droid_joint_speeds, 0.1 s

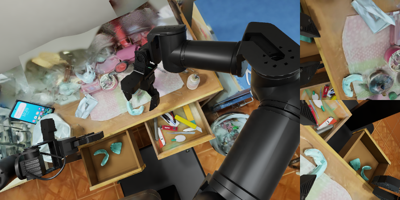R joints 93 -123 -71 -100 -32 -10 74, 327 -128 78, -45 41 -79, 73 68 -5, 99. L joints 69 109 49 -140 141 20 39, 279 93 79, 9 -43 -90, -23 -89 40, 52. Camera 178 -237 769, 22 9 -97, -36 -92 -16

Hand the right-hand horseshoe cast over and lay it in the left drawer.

[0.09, -0.24, -0.06, 0.39, -0.02, -0.36, 0.11, 0.01, 0.00, 0.00, 0.00, 0.00, 0.00, 0.00, 0.00, 0.52]
